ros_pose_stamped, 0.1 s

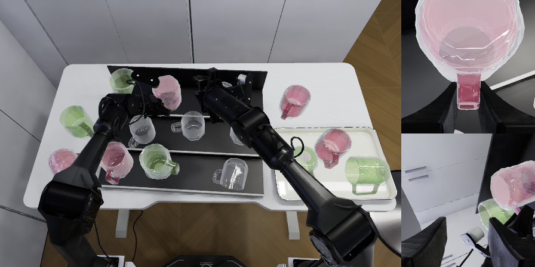R 436 18 299, 76 52 -39, -43 -4 -90, 37. L 485 160 138, 54 -22 -81, -38 -92 0, 18. Camera -7 -7 881, 46 3 -89, 2 -100 -2
right_pose: {position: {x: 0.4357, y: 0.0178, z: 0.2993}, orientation: {x: -0.693, y: 0.461, z: -0.205, w: 0.515}}
right_gripper: {position: 0.0375}
left_pose: {position: {x: 0.4849, y: 0.1603, z: 0.1377}, orientation: {x: 0.933, y: -0.186, z: 0.302, w: 0.059}}
left_gripper: {position: 0.0178}

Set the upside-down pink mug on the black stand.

right_pose: {position: {x: 0.4357, y: 0.0178, z: 0.2994}, orientation: {x: -0.692, y: 0.462, z: -0.205, w: 0.515}}
right_gripper: {position: 0.0369}
left_pose: {position: {x: 0.4831, y: 0.1622, z: 0.1388}, orientation: {x: 0.935, y: -0.182, z: 0.298, w: 0.058}}
left_gripper: {position: 0.0000}
